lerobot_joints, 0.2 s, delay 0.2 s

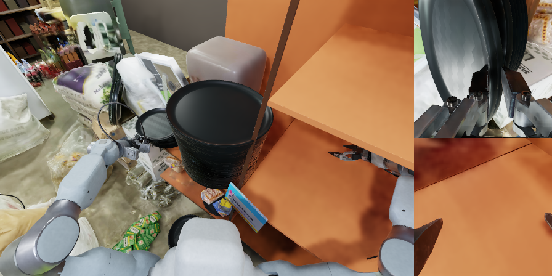R joints -73 -33 31 50 89 -27 -75, 537 -575 605, 69 42 -59, 49 -87 -5, 101. L joints 61 62 -16 -101 -55 -23 20, 567 340 556, 77 -24 -60, -57 18 -80, 13. Camera -70 2 1305, 67 4 -74, 7 -100 1
{"right_j1.pos": -73.3, "right_j2.pos": -33.3, "right_j3.pos": 30.8, "right_j4.pos": 49.8, "right_j5.pos": 88.6, "right_j6.pos": -27.1, "right_j7.pos": -75.3, "right_grip.pos": 100, "left_j1.pos": 60.9, "left_j2.pos": 62.4, "left_j3.pos": -16.2, "left_j4.pos": -101.3, "left_j5.pos": -54.7, "left_j6.pos": -22.6, "left_j7.pos": 20.0, "left_grip.pos": 13}

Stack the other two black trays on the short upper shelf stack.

{"right_j1.pos": -73.3, "right_j2.pos": -33.3, "right_j3.pos": 30.8, "right_j4.pos": 49.8, "right_j5.pos": 88.6, "right_j6.pos": -27.1, "right_j7.pos": -75.3, "right_grip.pos": 100, "left_j1.pos": 62.5, "left_j2.pos": 62.7, "left_j3.pos": -17.6, "left_j4.pos": -99.3, "left_j5.pos": -55.7, "left_j6.pos": -22.5, "left_j7.pos": 20.8, "left_grip.pos": 0}
